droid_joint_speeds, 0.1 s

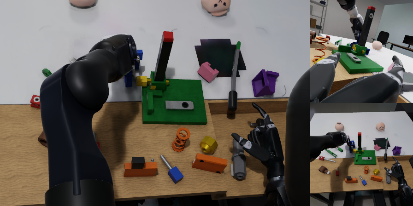R joints -2 -2 -4 9 8 -20 10, 429 -175 82, 54 82 19, 77 -57 26, 87, tips -2 76 172, -6 180 180, -16 93 120, -33 96 122, -55 97 120. L joints -89 20 -122 46 -64 21 0, 628 113 76, -11 -26 -96, 99 5 -13, 32, tips -1 110 158, 0 164 168, 8 104 106, 27 105 107, 46 109 110. Camera 3 195 849, 53 -16 -83, -9 -99 13

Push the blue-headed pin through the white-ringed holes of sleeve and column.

[0.00, 0.00, 0.00, 0.00, 0.00, 0.00, 0.00, 0.00, 0.000, 0.000, 0.000, 0.000, 0.000, 0.000, 0.000, 0.000, 0.000, 0.000, 0.000, 0.000, 0.000, 0.000, 0.000, 0.00, -0.02, -0.01, 0.02, 0.00, 0.00, -0.01, 1.00, 0.001, 0.012, -0.005, 0.001, -0.022, -0.004, 0.000, 0.000, 0.000, 0.000, 0.000, 0.000, 0.000, 0.000, 0.000]
